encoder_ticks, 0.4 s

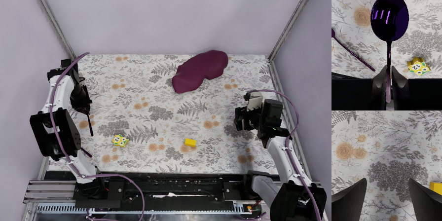R joints -8 56 32 -17 -18 -17, 283 -299 124, 75 22 -62, 29 -96 1, 61. L joints 12 100 84 -65 -1 -8, 313 380 137, 15 6 -99, 35 -94 0, 5. Camera -175 25 969, 51 1 -86, 0 -100 -1
1955,2691,2410,1855,1838,1859,61,2189,3184,3001,1308,2033,1961,5

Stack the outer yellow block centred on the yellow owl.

1650,2851,2468,1834,1665,1652,56,2189,3184,3001,1308,2033,1961,0
